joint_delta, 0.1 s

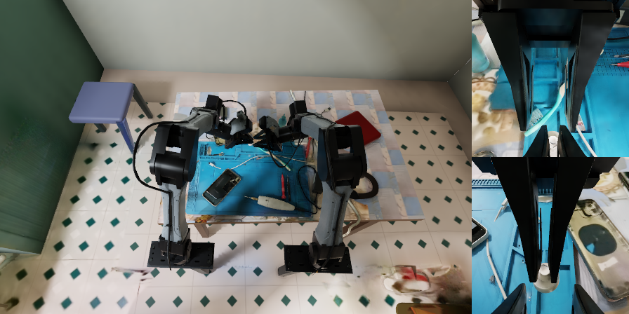R joints 7 124 81 -34 -62 -75, 404 -25 75, 1 89 -46, 100 -1 0, 32. L joints -10 122 82 -34 58 70, 402 3 84, 0 -86 -51, -100 0 1, 9. Camera -92 36 865, 47 2 -88, 3 -100 -1

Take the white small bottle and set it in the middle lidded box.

R514507489534503522501 L500500500500500500491
